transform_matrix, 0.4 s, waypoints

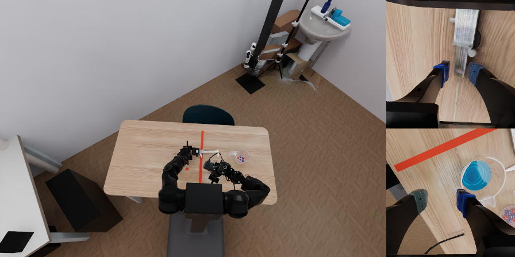R 205 -71 150, 9 19 -98, 92 -39 1, 43. L 395 94 21, 44 -6 -90, -90 -8 -43, 30. Camera -121 39 1347, 47 2 -88, 5 -100 0
right matrix: 0.379 0.921 0.088 0.205 0.901 -0.389 0.193 -0.071 0.212 0.006 -0.977 0.150; gripper: 0.043
left matrix: 0.044 -0.899 0.435 0.395 -0.996 -0.076 -0.055 0.094 0.083 -0.431 -0.899 0.021; gripper: 0.030

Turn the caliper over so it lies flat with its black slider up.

right matrix: 0.383 0.920 0.087 0.205 0.899 -0.392 0.193 -0.072 0.212 0.005 -0.977 0.150; gripper: 0.042
left matrix: 0.039 -0.897 0.441 0.395 -0.995 -0.074 -0.062 0.094 0.088 -0.436 -0.896 0.021; gripper: 0.000
